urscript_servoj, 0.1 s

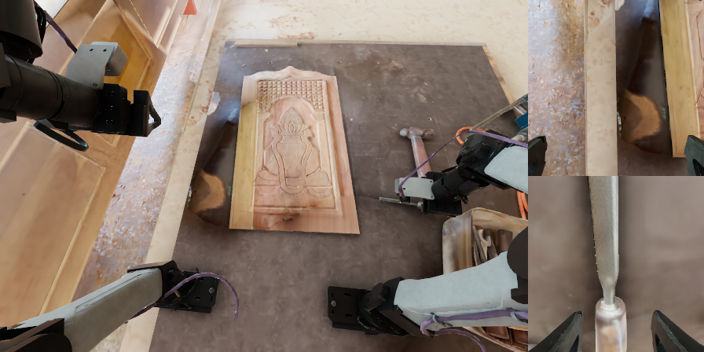R joints -30 105 59 -40 7 -112, 263 -406 24, -1 -14 -99, 99 -15 1, 45. L joints 12 75 91 -78 6 12, 282 274 308, 48 0 -88, -1 -100 -1, 90. Camera 60 0 601, 40 7 -91, 9 -100 -4
servoj([-0.5235, 1.8255, 1.0255, -0.7039, 0.1267, -1.9498]) # right
rq_move(128) # right
servoj([0.2136, 1.3116, 1.5858, -1.3570, 0.0982, 0.2030]) # left
rq_move(0) # left

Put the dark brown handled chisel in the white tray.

servoj([-0.5313, 1.8599, 1.0054, -0.6700, 0.1233, -1.9447]) # right
rq_move(124) # right
